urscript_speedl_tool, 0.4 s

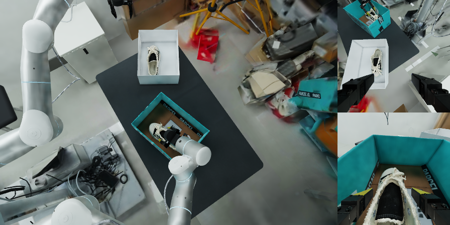R -22 1218 182, -54 74 40, 60 0 80, 84. L -269 934 853, -1 96 -28, -100 0 0, 84. Camera 1309, 0 96 26, 100 0 0

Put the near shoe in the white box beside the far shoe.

speedl(in_tool([0.000, 0.000, 0.006, -0.01, 0.01, 0.01]), a=5) # right
rq_move(167) # right
speedl(in_tool([0.000, 0.000, 0.000, 0.00, 0.00, 0.00]), a=5) # left
rq_move(2) # left
